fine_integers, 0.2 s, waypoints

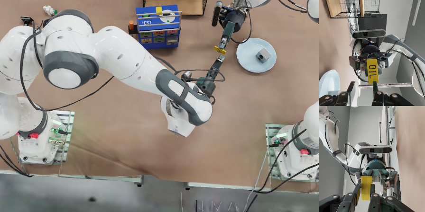R 318 -193 191, -92 39 1, -2 -3 -100, 19. L 272 -193 176, 88 -47 0, 0 -1 100, 29. Camera -250 19 1061, 34 2 -94, 6 -100 0
31830,-19259,19096,-13902,-8781,9366,1870,27154,-19309,17575,14046,8377,8491,2938

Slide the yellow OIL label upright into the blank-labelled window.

32225,-19436,18241,-13727,-9057,9188,6,26976,-19292,17858,14013,8343,8396,2956
